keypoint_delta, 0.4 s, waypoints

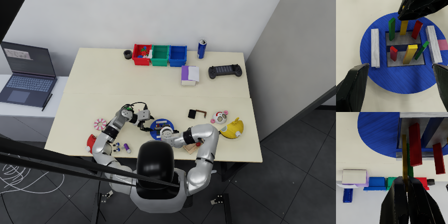R -30 956 421, -7 71 70, -100 -2 -8, 4. L -104 954 430, 76 65 0, 0 0 -100, 64. Camera 1058, -2 88 47, 100 2 0

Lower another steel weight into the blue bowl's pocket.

R503500501496502498505502498 L501500500498501499498501499
